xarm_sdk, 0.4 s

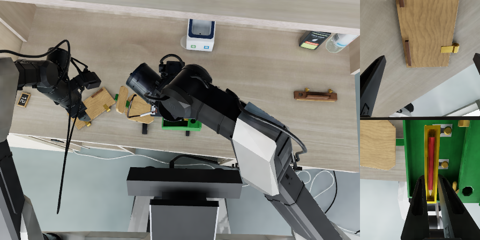R 337 18 196, 28 2 -96, -3 -100 -3, 13. L 372 321 60, -2 -2 -100, -77 -63 3, 97. Camera 152 -2 830, 23 0 -97, 2 -100 0
right.set_servo_cartesian([337.0, 17.7, 195.7, -178.4, -16.0, -2.3])
right.set_gripper_position(106)
left.set_servo_cartesian([372.0, 321.2, 59.7, 178.3, -0.2, -50.8])
left.set_gripper_position(775)

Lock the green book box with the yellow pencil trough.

right.set_servo_cartesian([348.9, 7.5, 161.2, -178.5, -15.8, -2.9])
right.set_gripper_position(0)
left.set_servo_cartesian([372.0, 321.2, 59.7, 178.2, -0.2, -50.8])
left.set_gripper_position(779)
